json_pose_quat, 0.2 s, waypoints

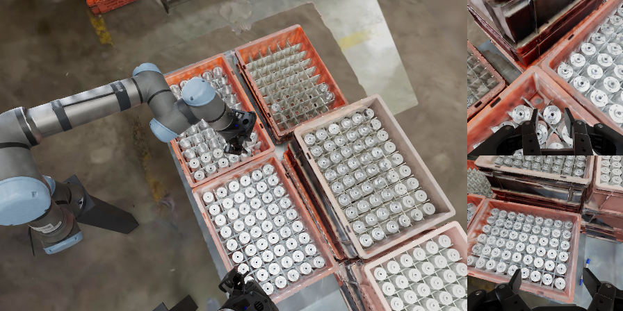R 375 -362 420, 52 2 -85, 0 -100 -2, 88. L 627 -22 255, 24 -40 -89, -85 -52 0, 41. Camera 370 -273 1265, 19 24 -95, 78 -63 0
{"right": {"position": [0.375, -0.362, 0.420], "rotation": [0.011, -0.963, 0.001, -0.270], "gripper": 0.088}, "left": {"position": [0.627, -0.022, 0.255], "rotation": [0.118, 0.846, -0.476, 0.207], "gripper": 0.041}}

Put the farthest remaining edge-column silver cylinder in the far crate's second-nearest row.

{"left": {"position": [0.624, -0.024, 0.255], "rotation": [0.121, 0.843, -0.481, 0.209]}}
